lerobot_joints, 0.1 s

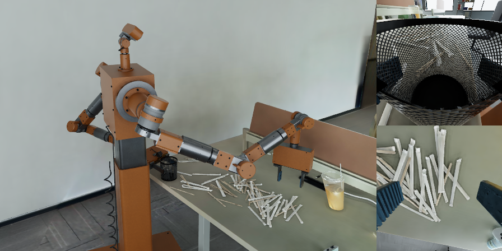R joints 155 -75 -97 -54 15 119 -36, 595 -396 127, 0 0 -100, 54 -84 0, 88. L joints -52 -66 145 -125 13 9 6, 202 58 58, 50 -83 -24, -86 -51 0, 88. Torso joints 140. Base. Camera -349 -1537 895, 36 87 -34, 92 -38 0
{"right_j1.pos": 155.3, "right_j2.pos": -75.1, "right_j3.pos": -96.9, "right_j4.pos": -54.0, "right_j5.pos": 14.5, "right_j6.pos": 118.5, "right_j7.pos": -36.5, "right_grip.pos": 100, "left_j1.pos": -52.0, "left_j2.pos": -66.3, "left_j3.pos": 145.3, "left_j4.pos": -125.4, "left_j5.pos": 13.2, "left_j6.pos": 9.3, "left_j7.pos": 5.8, "left_grip.pos": 100, "t1.pos": 140.4, "forward.pos": 0.0, "left.pos": 0.0, "turn_left.pos": 0.0}

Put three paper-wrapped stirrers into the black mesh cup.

{"right_j1.pos": 155.3, "right_j2.pos": -75.1, "right_j3.pos": -96.9, "right_j4.pos": -54.0, "right_j5.pos": 14.5, "right_j6.pos": 118.5, "right_j7.pos": -36.5, "right_grip.pos": 100, "left_j1.pos": -52.5, "left_j2.pos": -66.9, "left_j3.pos": 145.6, "left_j4.pos": -125.2, "left_j5.pos": 13.3, "left_j6.pos": 9.9, "left_j7.pos": 5.8, "left_grip.pos": 100, "t1.pos": 140.4, "forward.pos": 0.0, "left.pos": 0.0, "turn_left.pos": 0.0}
